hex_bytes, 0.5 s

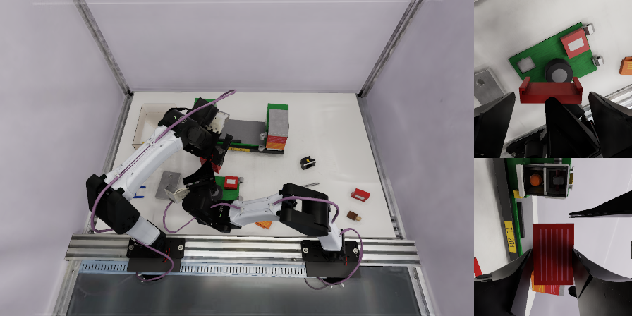R -107 788 413, -25 16 95, -2 -99 16, 46. L -93 755 438, 27 91 31, 87 -10 -48, 88. Camera 956, 0 87 50, 100 1 0

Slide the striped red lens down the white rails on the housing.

800800800800800800FFF7F48008A38067F882200F
